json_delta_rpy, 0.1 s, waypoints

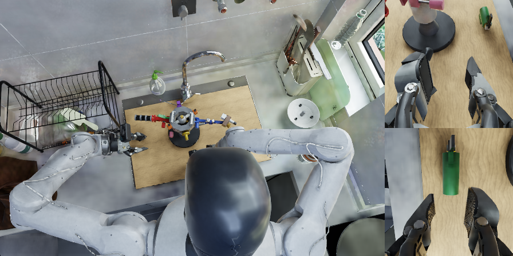R 297 18 79, -11 50 -86, 98 21 0, 37. L 354 266 149, 17 -91 -37, -98 -18 0, 36. Camera 50 48 1243, 32 1 -95, 1 -100 -1

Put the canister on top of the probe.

{"right": {"position": {"x": -1.4, "y": 2.2, "z": -0.9}, "rotation": {"roll": 0.7, "pitch": 0.0, "yaw": -0.1}, "grip": 0.32}, "left": {"position": {"x": 0.4, "y": -0.3, "z": 0.4}, "rotation": {"roll": -0.6, "pitch": 0.1, "yaw": 0.0}}}
